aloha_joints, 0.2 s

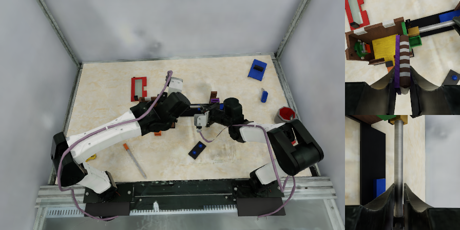R joints 24 84 28 33 -27 -76, 345 -102 107, 56 75 -35, 55 -2 83, 13. L joints -61 84 79 -46 -41 -29, 263 41 236, 81 -11 -58, -22 -97 -13, 16. Camera -194 7 963, 51 2 -86, -2 -100 -4
[-1.068, 1.465, 1.379, -0.797, -0.712, -0.507, 0.18, 0.423, 1.473, 0.483, 0.572, -0.478, -1.318, 0.14]

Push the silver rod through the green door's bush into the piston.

[-1.166, 1.353, 1.016, -0.409, -0.998, -0.605, 0.00, 0.423, 1.473, 0.483, 0.572, -0.478, -1.318, 0.00]
